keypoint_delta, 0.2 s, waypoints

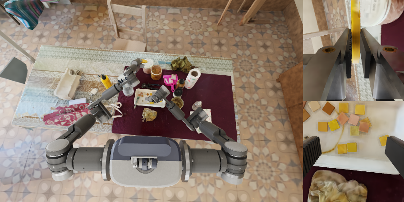R 26 1183 429, -1 94 34, 100 1 1, 73. L -77 1051 692, 18 71 68, -17 71 -69, 9. Camera 1271, 1 94 33, 100 -1 0

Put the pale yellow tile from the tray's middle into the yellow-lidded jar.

R501516511531497501449501501 L503496500502494505501501498
